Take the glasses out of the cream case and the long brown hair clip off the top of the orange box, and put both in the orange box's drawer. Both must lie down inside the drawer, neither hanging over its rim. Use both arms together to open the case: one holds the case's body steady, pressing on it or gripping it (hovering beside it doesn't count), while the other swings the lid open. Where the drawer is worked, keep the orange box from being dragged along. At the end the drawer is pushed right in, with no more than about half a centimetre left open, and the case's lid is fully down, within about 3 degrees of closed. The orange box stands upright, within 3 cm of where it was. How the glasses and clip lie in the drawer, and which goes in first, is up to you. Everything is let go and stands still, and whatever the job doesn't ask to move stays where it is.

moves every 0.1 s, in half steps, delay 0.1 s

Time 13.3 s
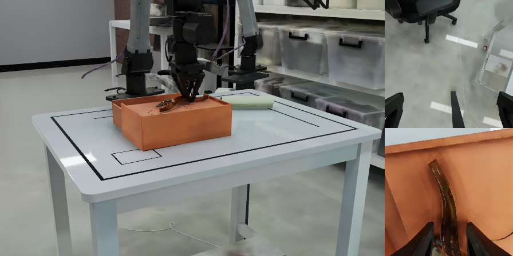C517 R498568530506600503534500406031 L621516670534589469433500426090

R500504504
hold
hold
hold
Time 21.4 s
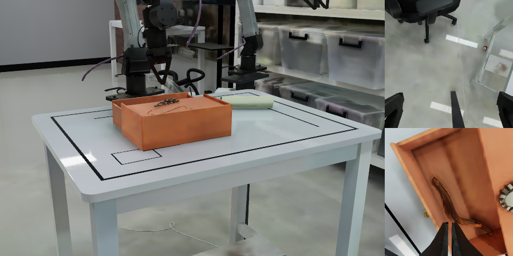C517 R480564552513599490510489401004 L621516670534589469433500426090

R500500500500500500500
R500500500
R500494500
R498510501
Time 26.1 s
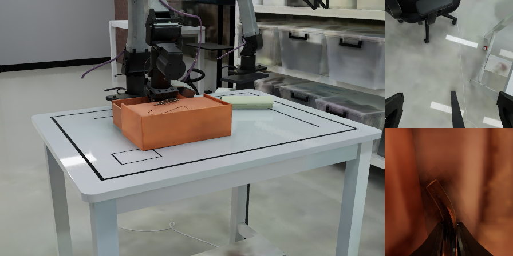C517 R478586549495598518543518412013 L621516670534589469433500426090

R502490499494500497495
R504482495489500492490
R507474492483500489490
R508476489485500490490
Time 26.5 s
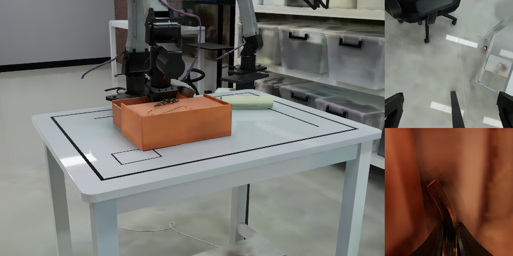C517 R478586549496599516543516411013 L621516670534589469433500426090

R508482489489500492490
R507490492494500494490
R506492494497498495490
R506492494497498495490
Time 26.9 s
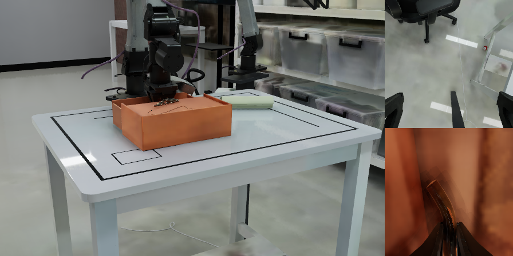C517 R478584548498599512544512411013 L621516670534589469433500426090

R507492496497498495490
R507492496497500495490
R507494496
R505496497
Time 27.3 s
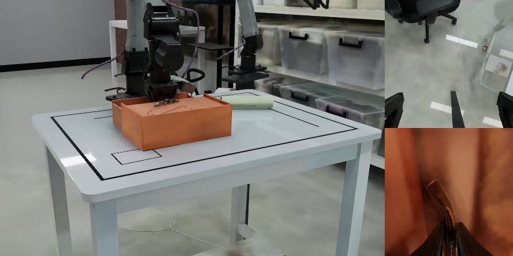C517 R478583548499599511545510411013 L621516670534589469433500426090

R504498498
hold
hold
hold
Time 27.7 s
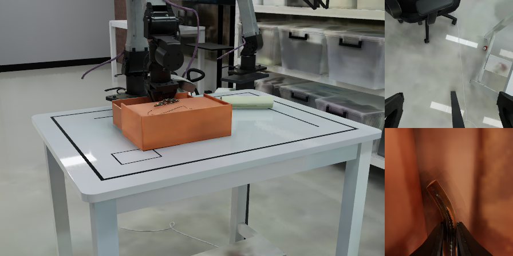C517 R479583548500599511545510411013 L621516670534589469433500426090

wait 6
R506500490493500495490
R512502484488500490490
R514506484484500488490
R512514489485500490490
R508522498489500492490
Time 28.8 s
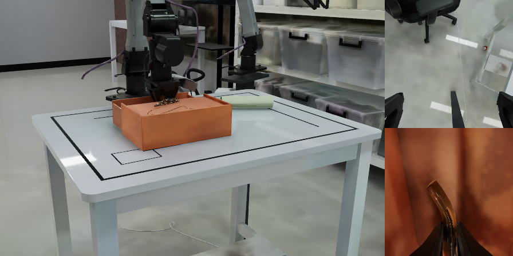C517 R481582545505600504545502411013 L621516670534589469433500426090

R509524495489500492490
R507518496493500495490
R505512497
R503508501
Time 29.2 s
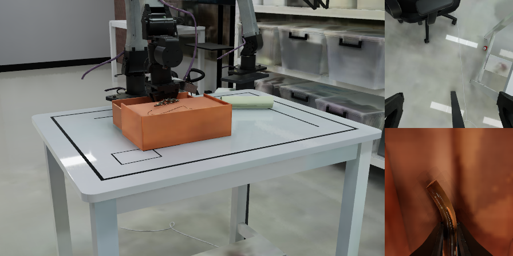C517 R481584544508600499545496411013 L621516670534589469433500426090

R500508504
R499510507502502499514
R499508507502502499510
R498506505502502499508
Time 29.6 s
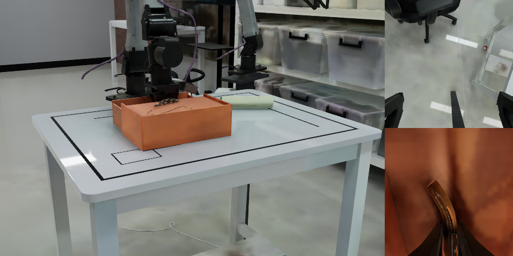C517 R482585544508600498545495411014 L621516670534589469433500426090

R500502504
R499502503
hold
R497464506 L461528469496514493489
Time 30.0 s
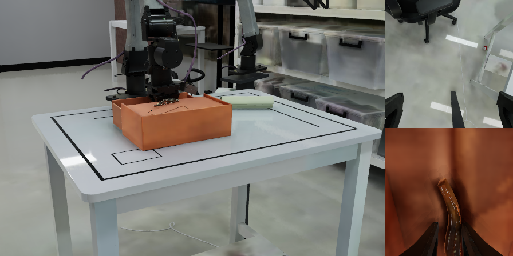C517 R482585545509600498544495411022 L621516670534589469433500426090

R494426510 L421554438492528484489
R493392513 L390574414484538479482
R493378513 L396564408476534472488
R488382524509498504500 L412556404469530471482
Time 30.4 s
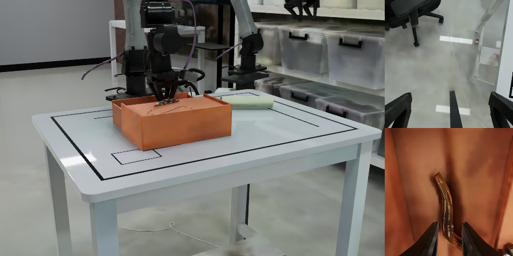C517 R482574544511599494544490411022 L605528661529588462419500441071

R482388535513498507500 L417556397467528472488
R510400574504498512505 L420554393463526477482
R540408608492498515505 L418552390459524479488
R560440642468500508516 L417548388455524483482
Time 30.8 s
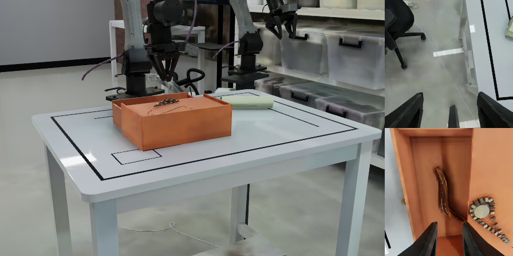C517 R485557548511599492546488412025 L585543647524581447407503463048

R558464642446510502513 L413544383451524485488
R551486634440526478520 L410540378449524489482
R553496617443538458514 L406540376449526493488
R565494599455548433521 L402536373445528500483
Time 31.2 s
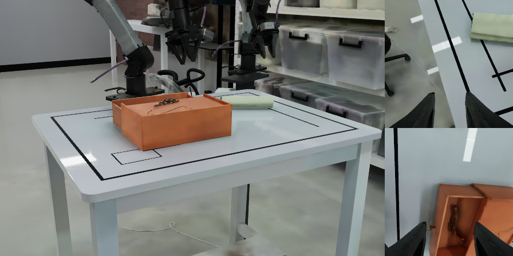C517 R498551578518595475559469426049 L567558633515573433402505483026

R581488597464548412514 L400530372441530504488
R603516579484544398520 L417544379438532508482
R621544560502538390514 L432556386438534511488
R622578512517532396517 L458516413445526511500
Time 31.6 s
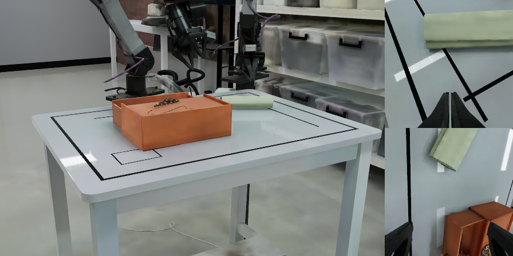C517 R506558597541581459542443430076 L552577620502565424400503500001

R626586494525518398510 L473470433448518510500
R608542499523510420505 L483434448454512507500
R594496506516504437500 L489434463465508503500
R576464514509500450500 L495462482480504501500
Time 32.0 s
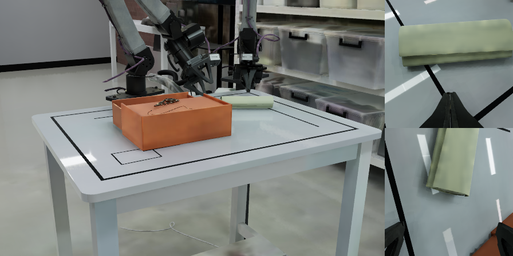C517 R515576594559569458517439423089 L548580612493552415400499507000

R559450516507500462500 L500478491488502499500
R537462505500502475500 L501484493490502498500
R524472498498504483500 L503488496493502499500
R518476495495504487500 L502496499
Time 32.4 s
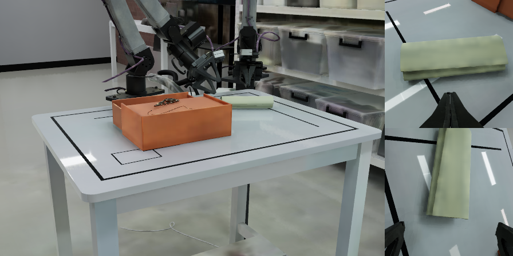C517 R521574597568563463510441420089 L548577610492547412400499508000

R513480495496504488500
R509486495496504493500 L499504503
R505492497 L499506503
R502496499 L499506503
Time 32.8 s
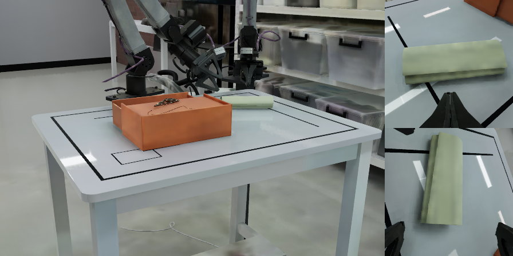C517 R523572596572558461505440420089 L548576610492545411400500509000

L499506503
L501506502
L501504502
hold
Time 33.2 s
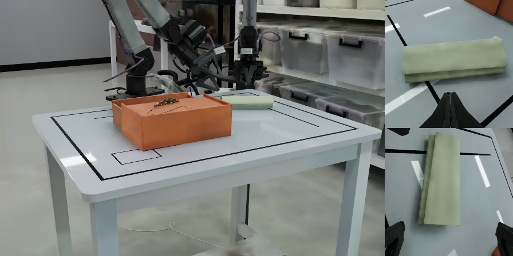C517 R523571596572557460505439421089 L548576610492545411400500509000

hold
hold
hold
hold
R497504499
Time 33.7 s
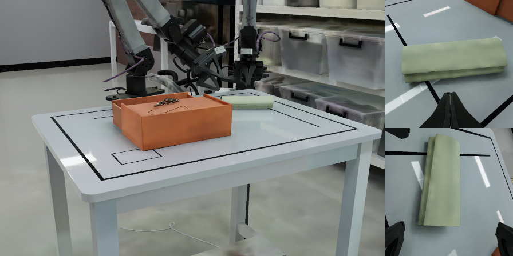C517 R523571596572557460504439421089 L548576610492545411400500509000

hold
R510514497 L506510490
R520526496 L512518480
R529534496500500500500 L514522472
